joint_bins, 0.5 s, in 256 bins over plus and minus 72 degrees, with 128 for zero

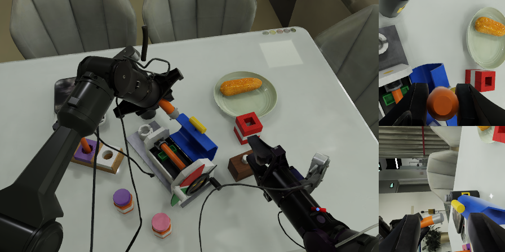R joints 23 72 -16 16 -44 79, 315 -177 193, 95 27 -16, -14 -8 -99, 41. L joints -31 121 -122 -10 62 -42, 463 -3 215, 40 -38 -83, 15 -87 47, 22. Camera 13 7 743, 57 -9 -82, -16 -99 0

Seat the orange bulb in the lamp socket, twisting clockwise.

114 122 118 115 159 50 110 129 139 139 151 112 152 0
